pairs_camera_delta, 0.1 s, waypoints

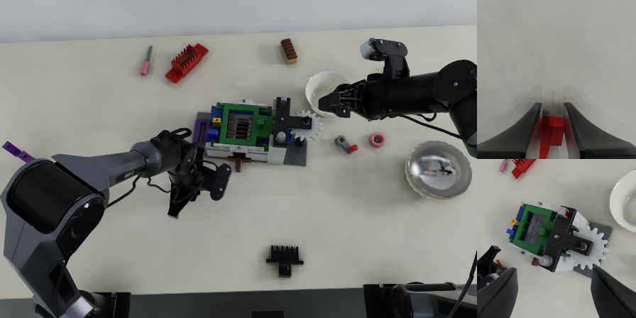R 183 -102 672, -52 -5 85, 85 -4 52, 60. L -106 78 855, 3 41 91, -33 86 -38, 17. Camera 830, -2 -40 -92

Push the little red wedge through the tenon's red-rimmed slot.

R: position x=+0 y=+0 z=-1 rotation rx=+0.0 ry=-0.3 rz=+0.1 grip=+1 | L: position x=+0 y=-12 z=-23 rotation rx=+0.5 ry=+0.3 rz=-0.4 grip=-17
